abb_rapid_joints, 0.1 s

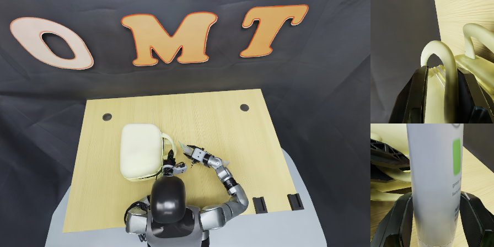R joints -35 -49 20 -6 29 5 35, 341 -70 157, 55 80 -24, 83 -47 31, 37. L joints -35 16 -55 -12 94 50 -43, 346 15 121, 96 -13 -25, -22 21 -95, 21. Camera -84 -29 1156, 50 -3 -86, -5 -100 1
T_ROB_R: MoveAbsJ [-35.0,-49.4,19.6,-6.1,29.2,5.1,35.4], vmax, fine, tool0;
T_ROB_R: g_MoveTo 37.0;
T_ROB_L: MoveAbsJ [-35.0,16.1,-54.6,-12.1,94.1,49.9,-43.1], vmax, fine, tool0;
T_ROB_L: g_MoveTo 20.5;

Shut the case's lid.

T_ROB_R: g_MoveTo 24.4;
T_ROB_L: MoveAbsJ [-36.6,18.6,-50.7,-21.1,91.5,49.9,-46.5], vmax, fine, tool0;
T_ROB_L: g_MoveTo 11.9;
